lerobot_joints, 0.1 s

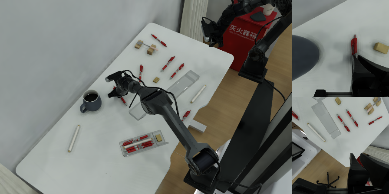R joints -8 78 -28 0 29 -52, 231 -338 217, 25 -4 -97, 67 -71 20, 23. L joints -22 164 -130 0 34 6, 544 54 19, 36 -21 -91, -49 -87 0, 10. Camera -26 742 1232, 30 -50 -82, -86 -51 0
{"right_j1.pos": -8.4, "right_j2.pos": 78.4, "right_j3.pos": -28.2, "right_j4.pos": -0.5, "right_j5.pos": 28.8, "right_j6.pos": -51.6, "right_grip.pos": 23, "left_j1.pos": -22.2, "left_j2.pos": 164.0, "left_j3.pos": -129.7, "left_j4.pos": -0.3, "left_j5.pos": 34.0, "left_j6.pos": 5.9, "left_grip.pos": 10}

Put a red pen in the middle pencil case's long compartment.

{"right_j1.pos": -8.4, "right_j2.pos": 78.4, "right_j3.pos": -28.2, "right_j4.pos": -0.5, "right_j5.pos": 28.8, "right_j6.pos": -51.6, "right_grip.pos": 24, "left_j1.pos": -22.0, "left_j2.pos": 163.8, "left_j3.pos": -128.9, "left_j4.pos": -0.6, "left_j5.pos": 33.9, "left_j6.pos": 6.3, "left_grip.pos": 0}
